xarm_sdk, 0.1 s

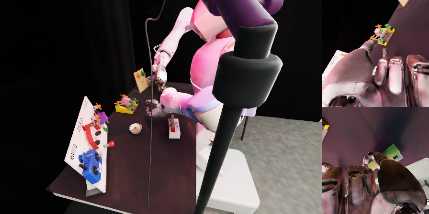R 387 -142 118, 28 1 -96, 4 -100 0, 6, tips -45 -82 194, -43 -94 193, -28 -75 101, -8 -76 93, 11 -84 84. L 426 99 119, 64 -76 -10, -6 8 -100, 26, tips -47 78 194, -46 111 193, -28 79 96, -7 80 91, 13 87 82. Camera 236 816 597, 12 -82 -55, -99 -15 0
right.set_servo_cartesian([386.8, -141.9, 117.9, 179.8, -16.0, 2.4])
right.set_gripper_position(53)
right.move_thumb(-45.5, -81.7, 193.8)
right.move_index(-43.1, -93.6, 193.2)
right.move_middle(-28.2, -74.5, 100.8)
right.move_ring(-8.4, -76.0, 92.9)
right.move_little(11.3, -83.9, 83.7)
left.set_servo_cartesian([425.6, 98.7, 119.0, -95.7, 0.5, -139.7])
left.set_gripper_position(222)
left.move_thumb(-47.3, 77.7, 194.5)
left.move_index(-45.6, 111.2, 193.3)
left.move_middle(-27.7, 78.8, 96.3)
left.move_ring(-6.8, 80.2, 90.7)
left.move_little(12.5, 86.6, 82.2)

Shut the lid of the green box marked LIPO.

right.set_servo_cartesian([382.9, -143.3, 118.0, 180.0, -15.9, 2.5])
right.set_gripper_position(44)
right.move_middle(-28.1, -74.5, 100.9)
left.set_servo_cartesian([425.8, 98.8, 119.0, -95.8, 0.5, -139.6])
left.set_gripper_position(247)
left.move_thumb(-47.1, 78.1, 194.3)
left.move_index(-45.4, 110.7, 193.1)
